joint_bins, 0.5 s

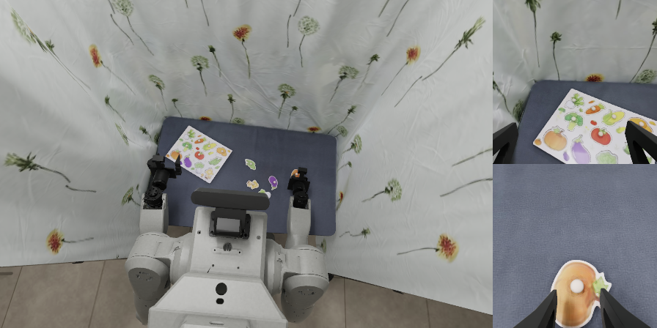R joints 27 -5 -6 115 -8 -39 -2, 439 -296 41, 76 -6 -64, -8 -100 0, 36. L joints -34 9 17 -142 16 40 5, 406 321 281, 94 -1 -35, -1 -100 0, 89. Camera 37 -35 1371, 32 1 -95, 8 -100 2

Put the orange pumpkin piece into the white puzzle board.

121 128 130 113 129 135 128 102 128 128 128 128 128 128 128 253
